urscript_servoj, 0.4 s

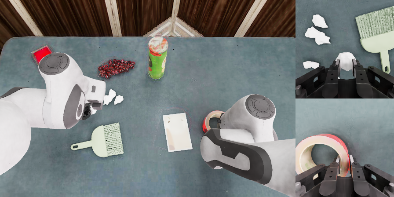R joints -6 7 8 -156 -3 163 53, 397 -230 42, 0 0 -100, -100 6 0, 16. L joints -4 4 4 -148 -1 152 45, 444 257 93, 0 0 -100, -100 -3 0, 21. Camera 204 20 859, 36 3 -93, 9 -100 0
servoj([-0.1042, 0.1198, 0.1343, -2.7261, -0.0516, 2.8387, 0.9334]) # right
rq_move(207) # right
servoj([-0.0614, 0.0617, 0.0740, -2.5887, -0.0154, 2.6514, 0.7823]) # left
rq_move(191) # left

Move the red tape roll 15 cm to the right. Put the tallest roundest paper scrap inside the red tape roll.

servoj([-0.1020, 0.1178, 0.1310, -2.7292, -0.0600, 2.8439, 0.9416]) # right
rq_move(255) # right
servoj([-0.0949, 0.0605, 0.0382, -2.5891, -0.0145, 2.6511, 0.6981]) # left
rq_move(255) # left
